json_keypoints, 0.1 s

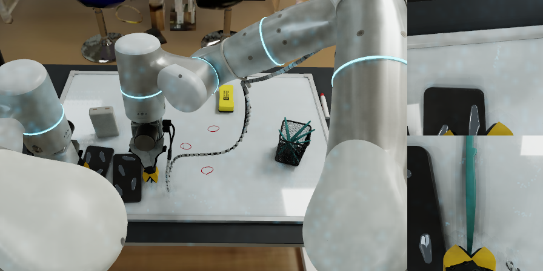R 576 152 28, -20 1 -98, -2 -100 0, 6. L 593 352 37, 0 0 -100, 19 98 0, 23. Camera 61 34 836, 64 -3 -77, -3 -100 1
{"right": {"points": [600.3, 151.6, 145.6, 576.5, 165.5, 28.0, 575.9, 139.2, 28.0]}, "left": {"points": [592.6, 352.0, 157.0, 596.6, 373.7, 37.1, 588.5, 331.0, 37.0]}}

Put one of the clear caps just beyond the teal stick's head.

{"right": {"points": [600.4, 151.5, 145.7, 576.5, 162.4, 28.1, 576.0, 142.4, 28.1]}, "left": {"points": [592.8, 352.1, 155.1, 596.6, 373.6, 35.1, 588.6, 331.2, 35.0]}}
